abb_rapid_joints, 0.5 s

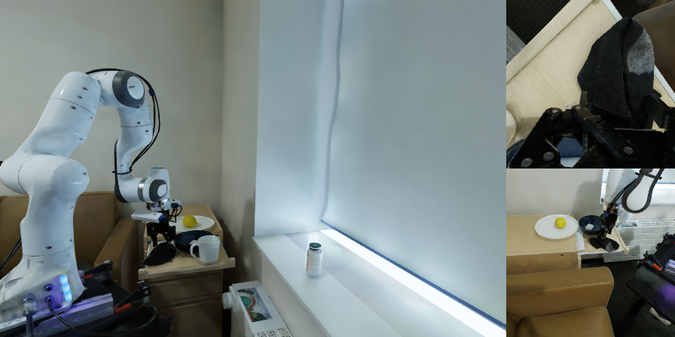R joints 14 26 3 -142 -14 169 15, 431 158 215, 0 0 -100, -23 97 0, 70. Camera -207 -846 709, 78 61 -13, 62 -79 0
MoveAbsJ [14.3,26.0,3.0,-142.2,-13.7,168.6,15.1], vmax, fine, tool0;
g_MoveTo 69.7;

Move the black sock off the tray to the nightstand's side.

MoveAbsJ [15.1,28.3,2.2,-141.0,-14.0,169.7,15.5], vmax, fine, tool0;
g_MoveTo 65.5;
